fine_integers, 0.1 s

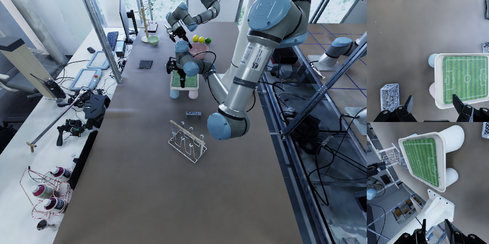R 372 -211 229, -59 66 -47, -18 -67 -72, 43. L 417 210 206, -1 -20 -98, -2 -98 20, 88. Camera 376 1125 1004, 3 -58 -81, -100 -4 -1
37231,-21119,22918,-21605,-1118,8148,4251,41685,20970,20574,29371,-286,-88,8760

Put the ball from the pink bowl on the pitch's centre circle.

36261,-24395,25640,-24197,-2111,8532,4217,41686,20967,20570,29354,-291,-81,8760
